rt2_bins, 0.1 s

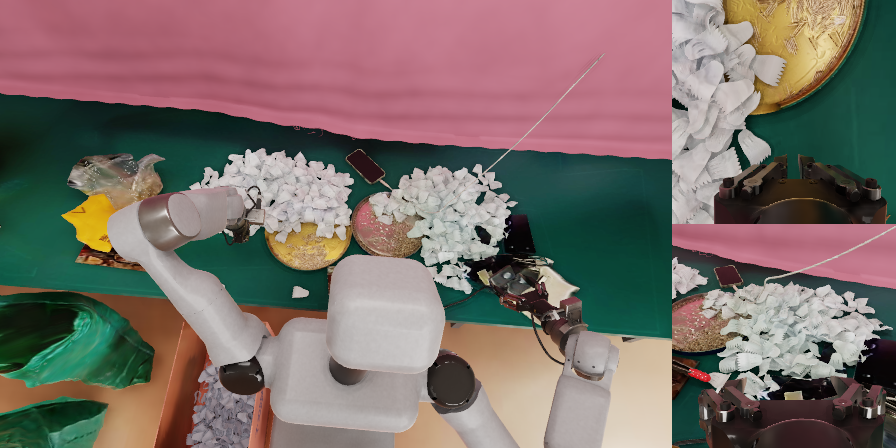R 300 -448 181, 75 31 -58, 39 -92 1, 88. L 413 334 76, 16 0 -99, -99 -3 -16, 11. Camera -116 31 1236, 46 2 -89, 8 -100 2

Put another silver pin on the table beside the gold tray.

0 128 128 128 128 128 128 0 129 115 124 127 132 139 223
